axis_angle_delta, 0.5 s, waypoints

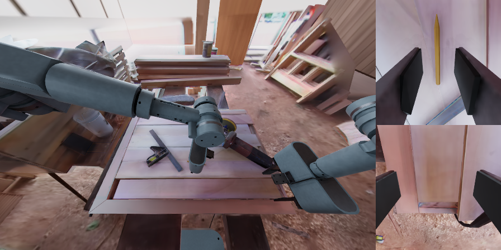R 454 -310 167, 0 0 -100, 100 0 0, 79. L 553 -38 144, 0 -1 -100, -98 21 0, 33. Base. Camera 376 1 602, 64 0 -77, 0 -100 0

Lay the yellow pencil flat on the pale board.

right position: 0.0 0.0 0.0; rotation: 0.51 -0.29 -0.81 0.7; gripper: 7.8
left position: 0.0 0.0 -0.9; rotation: 0.76 -0.17 0.63 0.3; gripper: 3.2
base: 0.0 0.0 0.0
